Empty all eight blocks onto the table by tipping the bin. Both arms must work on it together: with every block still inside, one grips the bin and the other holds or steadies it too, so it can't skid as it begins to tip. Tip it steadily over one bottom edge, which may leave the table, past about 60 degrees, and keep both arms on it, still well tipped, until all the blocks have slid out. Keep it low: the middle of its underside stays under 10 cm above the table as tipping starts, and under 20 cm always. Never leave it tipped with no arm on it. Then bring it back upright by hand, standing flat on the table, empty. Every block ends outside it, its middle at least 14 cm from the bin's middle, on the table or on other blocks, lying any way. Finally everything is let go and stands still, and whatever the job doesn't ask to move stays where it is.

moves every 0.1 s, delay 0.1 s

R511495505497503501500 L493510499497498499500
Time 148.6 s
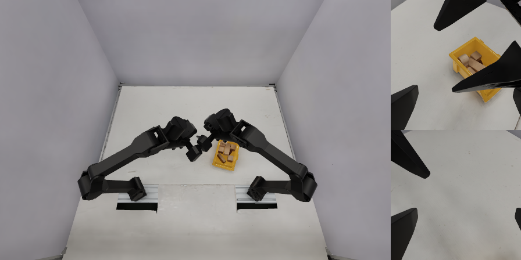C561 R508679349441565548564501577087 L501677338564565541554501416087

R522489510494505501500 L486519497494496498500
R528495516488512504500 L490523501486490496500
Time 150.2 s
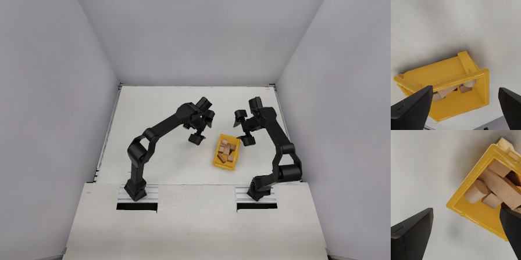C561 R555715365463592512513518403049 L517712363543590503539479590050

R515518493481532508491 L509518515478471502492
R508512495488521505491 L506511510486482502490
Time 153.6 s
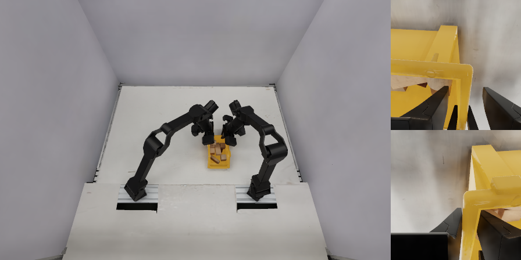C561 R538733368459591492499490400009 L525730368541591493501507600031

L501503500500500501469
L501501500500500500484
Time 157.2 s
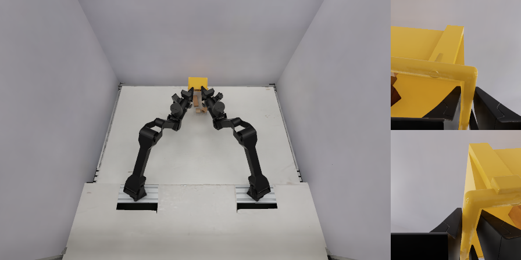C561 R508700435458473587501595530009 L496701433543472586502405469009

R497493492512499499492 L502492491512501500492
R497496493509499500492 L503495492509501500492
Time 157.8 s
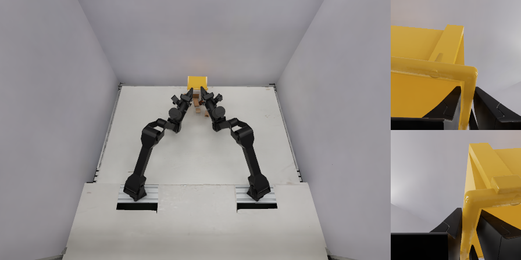C561 R508697432458459581501589546009 L495699431543459580501411454009

R498501499 L503499498
R498501499 L503499499
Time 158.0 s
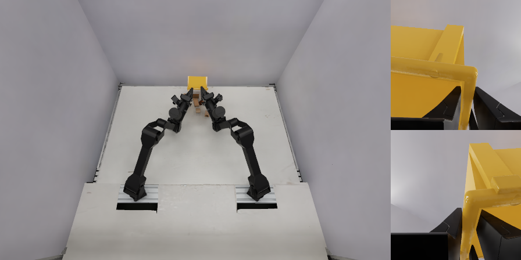C561 R508697432458459581501589546009 L495699431543459581501411454009

R498501499 L503499499
L502499499
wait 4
R500494502495500500492 L501493501495500501492
R500486504490500500492 L501485503491500501492
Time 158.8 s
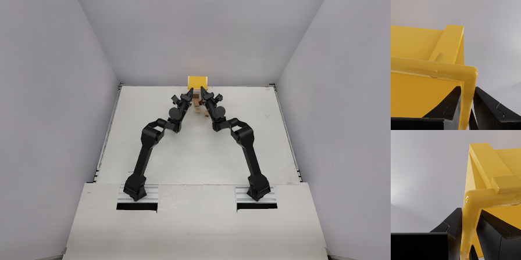C561 R508697432458459581501589545009 L496698431543460581501411455009

R499478503483500500492 L500477502483500500492
R499477502477500500492 L500475501477500500492
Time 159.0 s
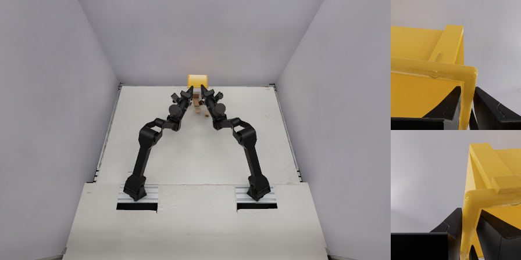C561 R508693433458467584501593537009 L496695431543467584502407462009

R499477497472500500492 L500475497472500500492
R499481493469500500492 L501477493469500500492
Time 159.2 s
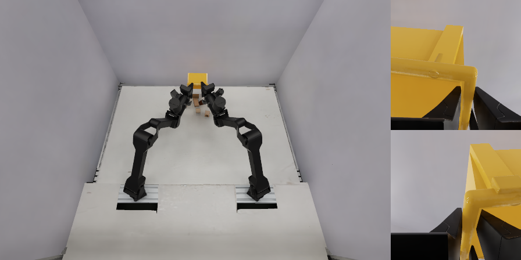C561 R508689433459482589501598520009 L496690431542482589502402479009

R500483487467500501492 L501480486467500500492
R499487482466500501492 L500483482466500500492
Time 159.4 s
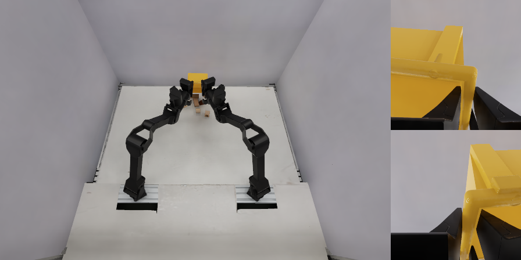C561 R508685432459502591501600498009 L496686430542502591502400502009

R498494472465500500492 L500490473465500500492
R498500465464499500492 L500495466464500500492
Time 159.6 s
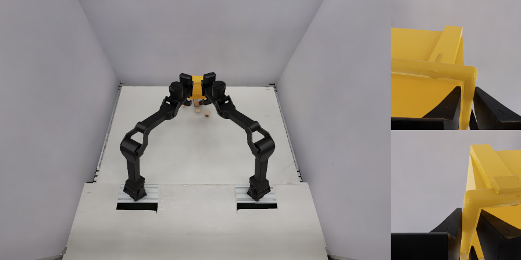C561 R508682428460524588501597475009 L496683425541524588502403526009

R499509455463499501492 L500505456464500500492
R499513447464500501492 L500510449464500500492
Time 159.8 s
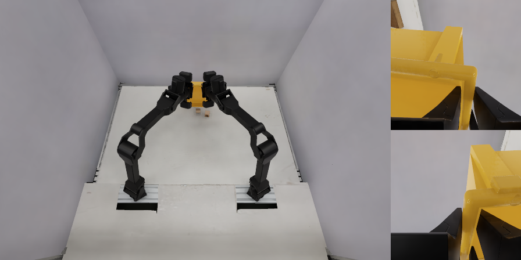C561 R508683420460545580501587451009 L496682417541546579502413549009

R499523440465500500492 L500520443465500500492
R499529437465500500492 L499526439466500500492
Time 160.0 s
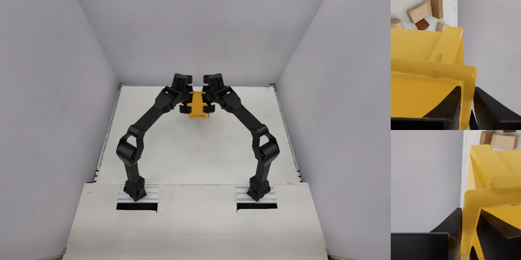C561 R508686409460563566500572431009 L496685406541564565502428569009

R499538437467500500492 L499537439467500501492
R498542437469500501492 L499540441469500500492
